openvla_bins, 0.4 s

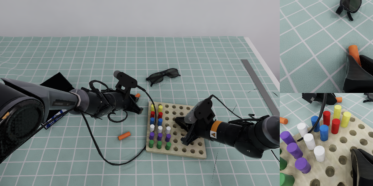R 131 93 607, -62 -10 78, 69 -55 47, 0. L -22 21 679, 44 -4 90, 80 48 -37, 12. Camera 554, 2 -63 -78

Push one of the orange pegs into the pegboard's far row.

128 128 128 128 128 128 0 132 121 115 102 116 85 0
